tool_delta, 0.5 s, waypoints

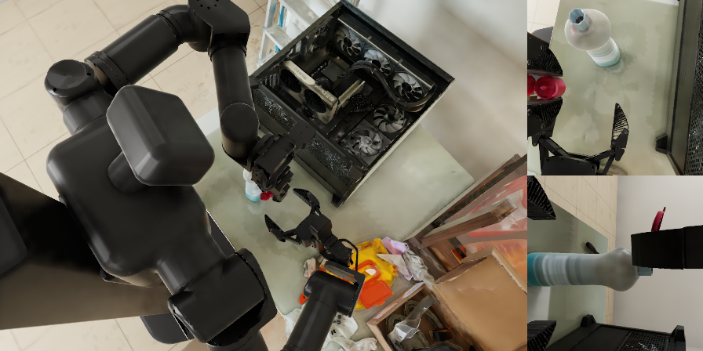R 40 1030 280, -66 27 70, 73 0 69, 105. L 20 919 275, 0 100 -1, 78 0 -63, 26. Camera 1170, 0 94 33, 100 0 0

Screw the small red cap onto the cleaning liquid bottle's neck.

R505499560500503500500 L514456483500500500474
